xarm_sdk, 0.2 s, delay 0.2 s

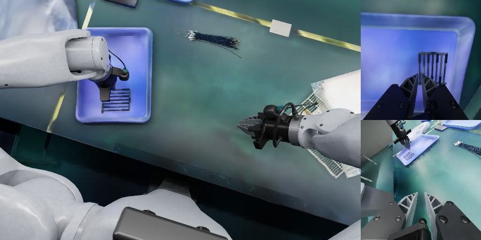R 294 -124 123, 0 71 -70, 87 -35 -35, 14. L 308 298 42, -1 -1 -100, -95 -31 1, 6. Camera 146 15 855, 15 4 -99, 29 -96 0
right.set_servo_cartesian([293.6, -124.4, 123.4, -153.4, -38.2, 51.1])
right.set_gripper_position(147)
left.set_servo_cartesian([307.5, 297.7, 41.5, 179.4, -0.2, -71.8])
left.set_gripper_position(62)

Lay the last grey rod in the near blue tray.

right.set_gripper_position(146)
left.set_servo_cartesian([268.5, 333.4, 74.8, 179.6, 0.0, -72.3])
left.set_gripper_position(301)
